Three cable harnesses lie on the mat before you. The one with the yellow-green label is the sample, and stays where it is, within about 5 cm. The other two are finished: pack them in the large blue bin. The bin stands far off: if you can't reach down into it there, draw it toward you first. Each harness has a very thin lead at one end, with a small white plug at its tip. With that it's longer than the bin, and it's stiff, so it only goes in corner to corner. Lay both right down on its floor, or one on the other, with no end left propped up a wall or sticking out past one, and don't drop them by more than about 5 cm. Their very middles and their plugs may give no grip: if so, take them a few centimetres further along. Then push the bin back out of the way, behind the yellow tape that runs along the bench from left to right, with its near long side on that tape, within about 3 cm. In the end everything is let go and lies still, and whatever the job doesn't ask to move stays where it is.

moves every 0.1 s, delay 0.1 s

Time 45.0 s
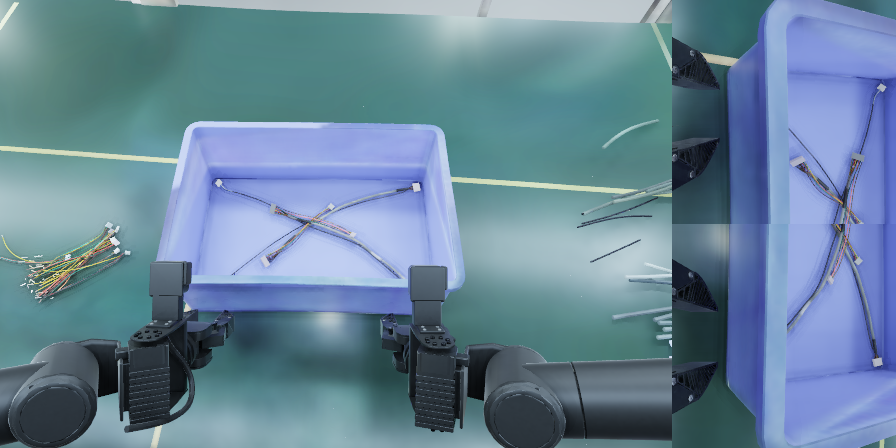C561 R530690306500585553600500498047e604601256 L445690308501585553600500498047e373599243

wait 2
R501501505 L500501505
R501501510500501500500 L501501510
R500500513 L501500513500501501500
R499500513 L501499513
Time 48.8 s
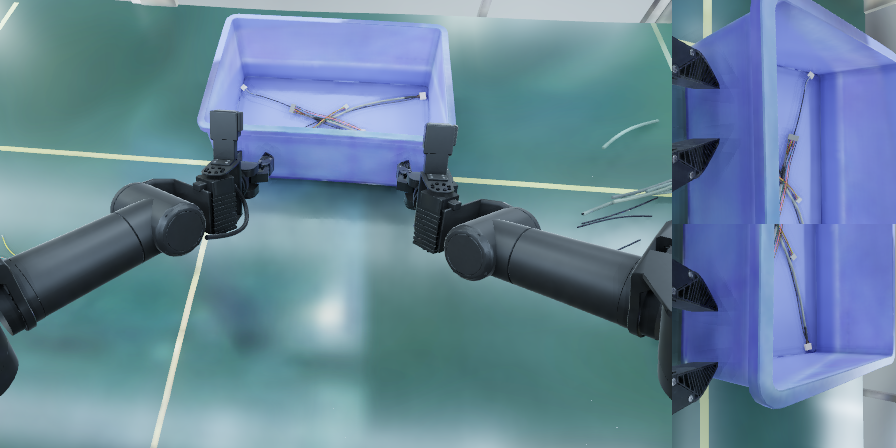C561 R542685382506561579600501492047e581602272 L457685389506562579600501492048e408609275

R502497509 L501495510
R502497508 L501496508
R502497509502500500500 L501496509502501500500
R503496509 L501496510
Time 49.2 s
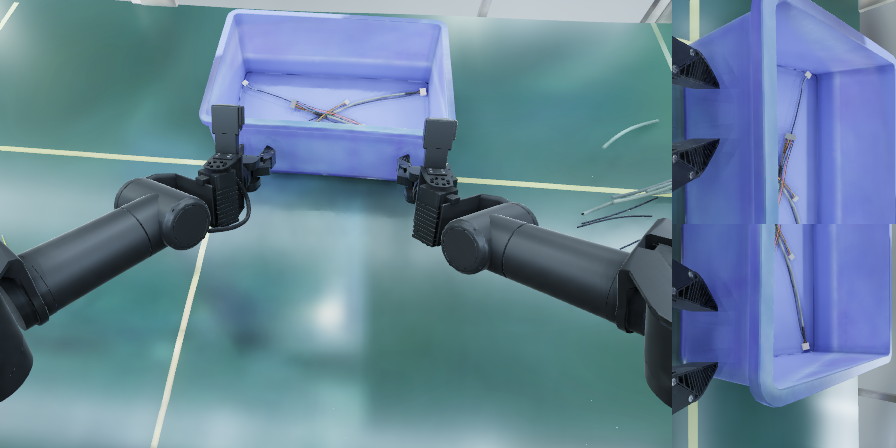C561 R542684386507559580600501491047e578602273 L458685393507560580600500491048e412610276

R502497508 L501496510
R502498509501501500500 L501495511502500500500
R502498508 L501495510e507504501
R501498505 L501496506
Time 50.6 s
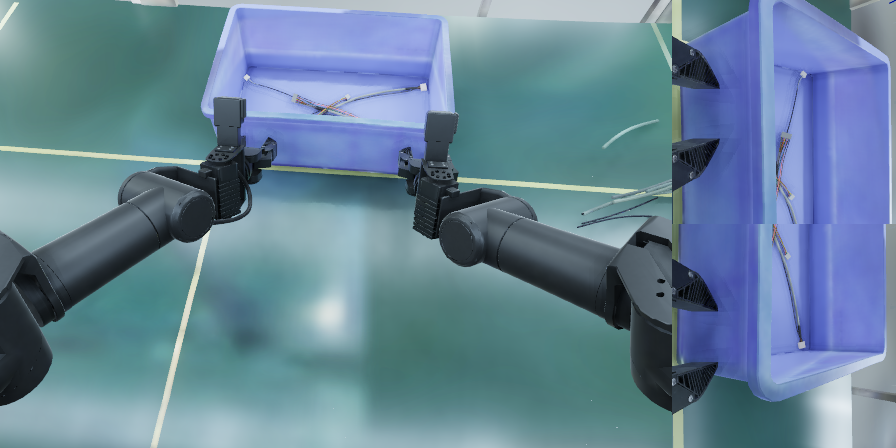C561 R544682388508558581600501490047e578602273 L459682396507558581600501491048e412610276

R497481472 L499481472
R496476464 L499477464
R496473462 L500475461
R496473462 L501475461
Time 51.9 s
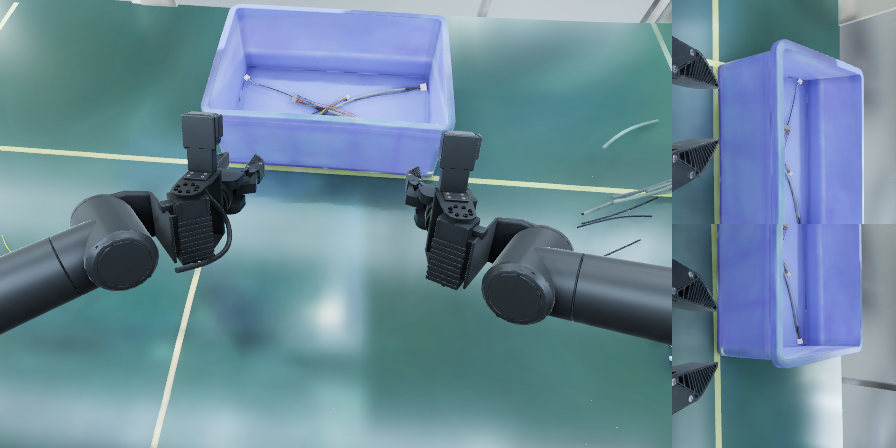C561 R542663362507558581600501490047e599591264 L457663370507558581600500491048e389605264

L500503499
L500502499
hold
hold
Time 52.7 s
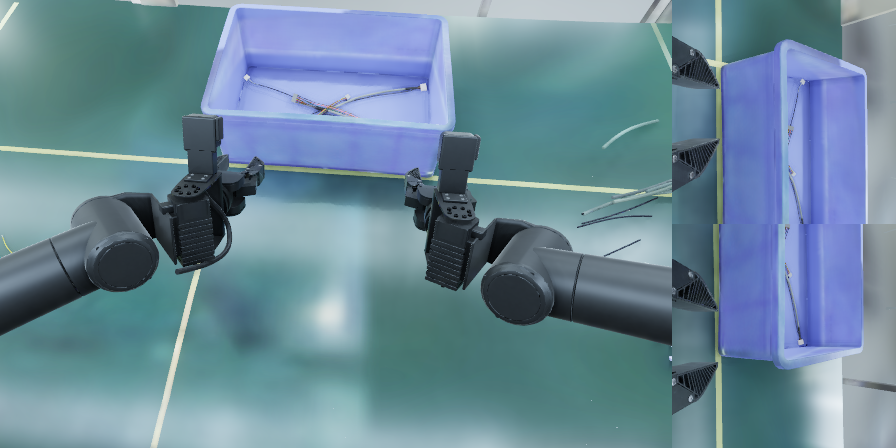C561 R542663362507558581600501491047e598591264 L457663370507558581600501491048e389605264

hold
hold
hold
hold
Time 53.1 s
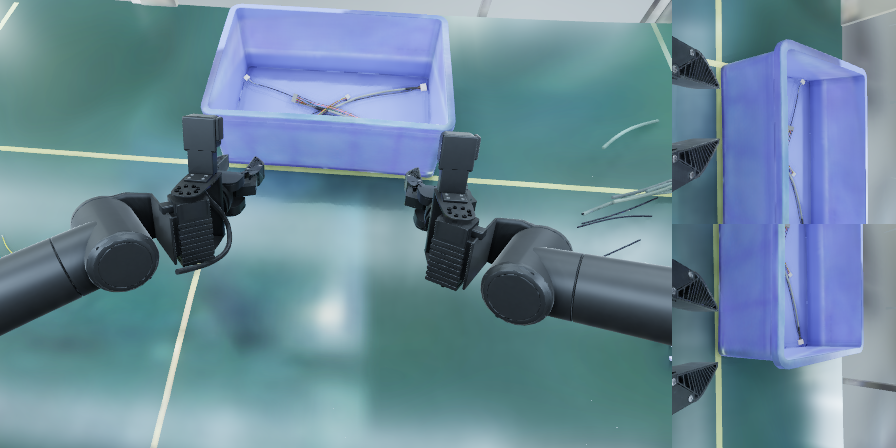C561 R542663362507558581600501491047e598591264 L457663370507558581600501491048e389605264

hold
hold
hold
hold
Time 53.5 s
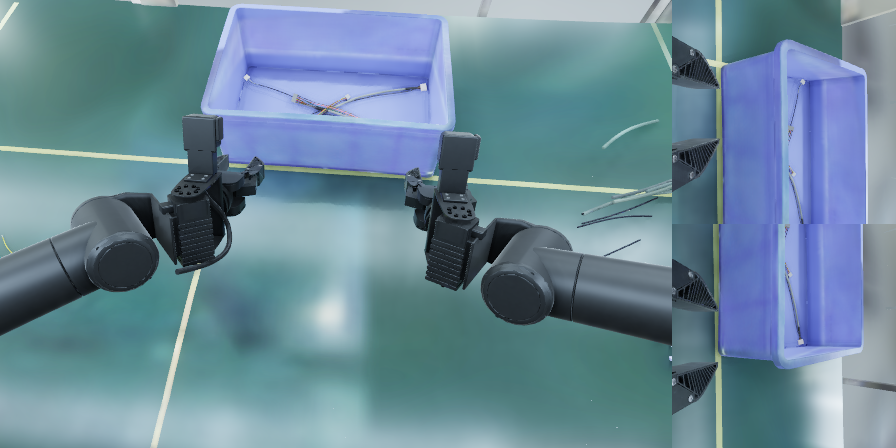C561 R542663362507558581600501491047e598591264 L457663370507558581600501491048e389605264

done
